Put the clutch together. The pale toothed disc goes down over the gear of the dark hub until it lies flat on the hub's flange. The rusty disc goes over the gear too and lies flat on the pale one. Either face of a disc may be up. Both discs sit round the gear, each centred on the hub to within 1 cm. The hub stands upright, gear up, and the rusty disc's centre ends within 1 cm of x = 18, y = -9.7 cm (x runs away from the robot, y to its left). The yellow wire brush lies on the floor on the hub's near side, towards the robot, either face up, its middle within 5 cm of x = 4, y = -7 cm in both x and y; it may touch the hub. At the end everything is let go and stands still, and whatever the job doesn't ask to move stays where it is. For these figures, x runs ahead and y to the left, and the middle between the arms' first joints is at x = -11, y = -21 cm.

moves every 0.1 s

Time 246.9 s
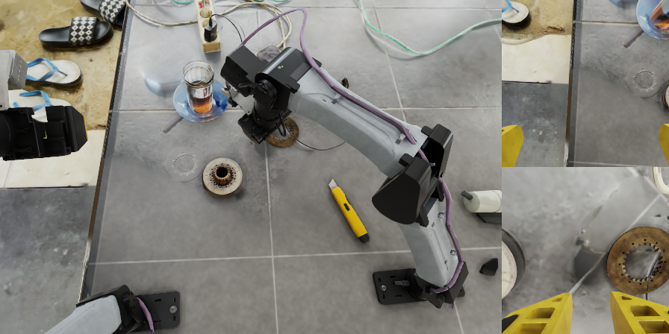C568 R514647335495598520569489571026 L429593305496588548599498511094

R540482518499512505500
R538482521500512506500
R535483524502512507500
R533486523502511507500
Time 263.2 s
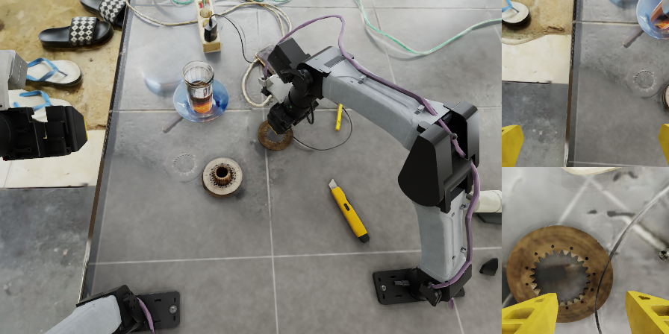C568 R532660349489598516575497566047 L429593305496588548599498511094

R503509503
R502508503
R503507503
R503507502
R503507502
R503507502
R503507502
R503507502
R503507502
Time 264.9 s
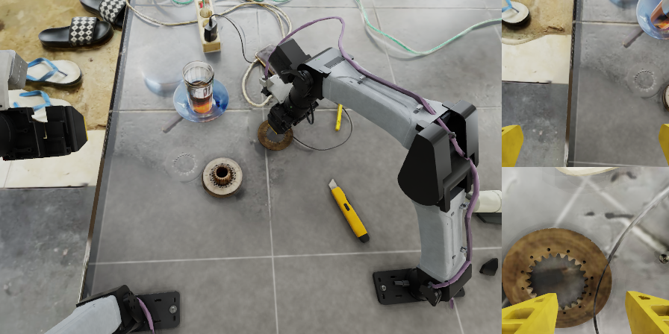C568 R532661350489598516575498566047 L429593305496588548599498511094

R502505500
R501503500
hold
hold
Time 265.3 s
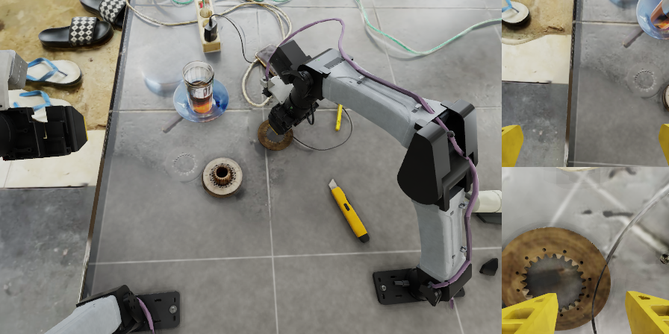C568 R532662350489598516576498565047 L429593305496588548599498511094

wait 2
R501503500499500500500
R502505501
R502505501
R503506501499500499500
R504507500
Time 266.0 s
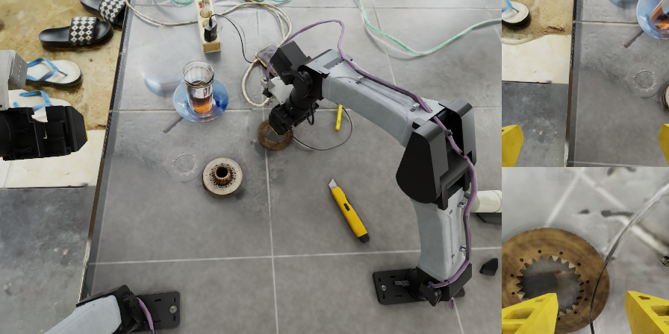C568 R533664350489598515576499565047 L429593305496588548599498511094

R503506500
R504507500498500499500
R504507501
R503508501
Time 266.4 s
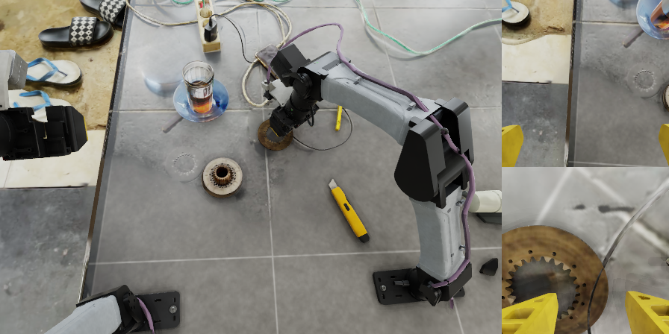C568 R534666350490599513577499564047 L429593305496588548599498511094

R502507500
R500506500
R500508499
R500508500
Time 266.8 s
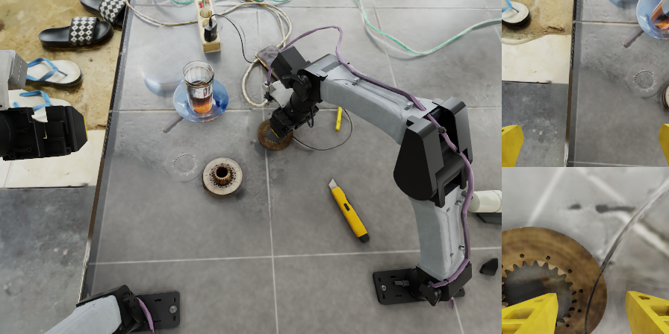C568 R534668350490599513577499564047 L429593305496588548599498511094

R500509500
R500509500
R500500500500500500500
hold
R500499500
R500498499
R500497499
R500497499
R500496499
R500495498
R501494498
R500494498
R501497498500500500495
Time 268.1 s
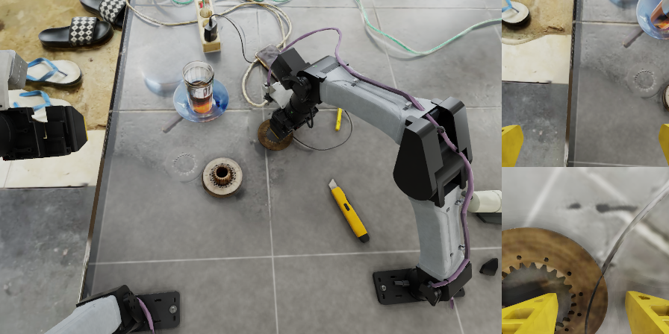C568 R534669350490599513577499564046 L429593305496588548599498511094

R501500498500501500495
R500500498500501500490
R501500498500501500490
R501500498500501500490
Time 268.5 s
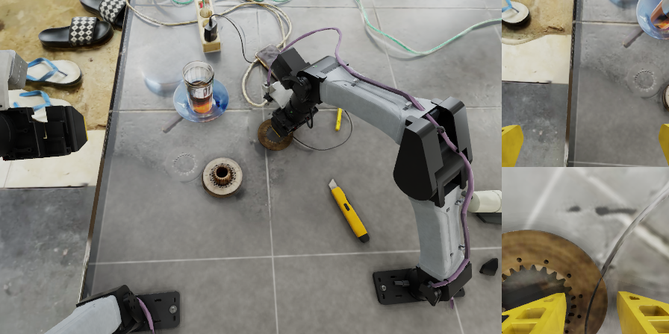C568 R534669351489599514577499564035 L429593305496588548599498511094

R501500497499501500490
R501500497499501500490
R502500496499501499490
R502500496499500499490
